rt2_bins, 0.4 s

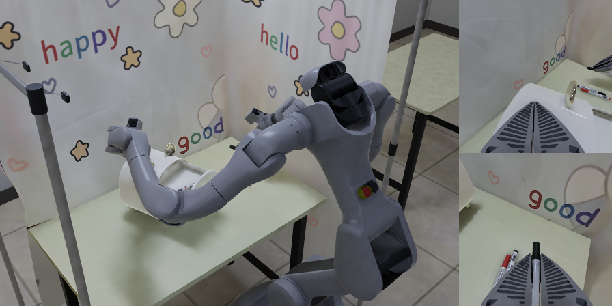R 580 -182 114, 62 25 -74, 48 -87 11, 14. L 620 242 251, 52 -55 -66, -73 -69 0, 0. Camera -794 1015 1332, 63 -53 -56, -64 -77 0

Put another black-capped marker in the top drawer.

0 118 161 144 133 121 145 255 128 128 128 128 128 128 255
